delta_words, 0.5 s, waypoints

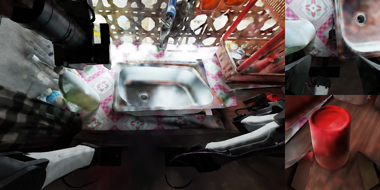R 672 531 189, 86 10 50, 50 1 -86, 86. L -151 248 223, -1 88 48, 100 0 3, 87. Camera 558, 0 90 43, 100 -1 0

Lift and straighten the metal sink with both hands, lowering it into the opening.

R left 39 up 105 near 11 tipnear 18 ccw 16 tipleft 7 open 1 L right 1 down 9 away 8 tipnear 1 tipleft 1
